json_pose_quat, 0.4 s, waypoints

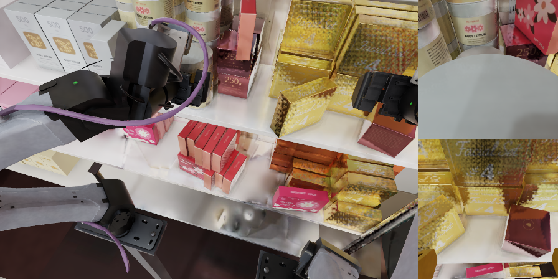R 275 -269 204, 85 -2 -53, -2 -100 1, 93. L 255 132 186, 95 -1 -32, -3 -100 -8, 90. Camera -140 -46 498, 59 18 -78, 29 -96 0
{"right": {"position": [0.275, -0.269, 0.204], "rotation": [0.009, 0.875, -0.006, 0.485], "gripper": 0.093}, "left": {"position": [0.255, 0.132, 0.186], "rotation": [0.022, -0.813, 0.036, -0.581], "gripper": 0.090}}

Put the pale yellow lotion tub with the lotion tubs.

{"right": {"rotation": [0.009, 0.874, -0.006, 0.485]}, "left": {"position": [0.281, 0.130, 0.226], "rotation": [0.085, -0.763, -0.095, -0.634], "gripper": 0.070}}
